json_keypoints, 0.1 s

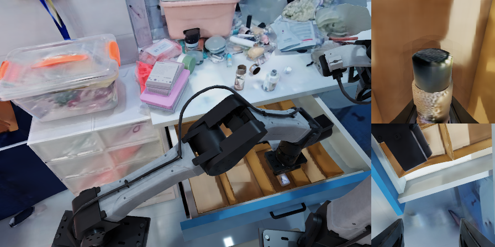R 310 -325 188, 10 -6 -99, 99 4 9, 50. L 246 -233 -123, -2 -6 -100, 36 -93 5, 26. Camera -89 2 567, 59 9 -80, 10 -99 -5
{"right": {"points": [298.6, -318.2, 307.3, 275.3, -326.6, 184.8, 344.8, -323.5, 191.3]}, "left": {"points": [249.3, -224.9, -3.5, 254.5, -254.0, -122.0, 238.1, -211.1, -124.3]}}

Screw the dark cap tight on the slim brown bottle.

{"right": {"points": [304.0, -318.5, 309.6, 285.9, -327.5, 186.2, 355.5, -324.5, 195.8]}, "left": {"points": [241.2, -222.4, -16.9, 242.8, -240.6, -136.8, 230.5, -207.7, -136.8]}}
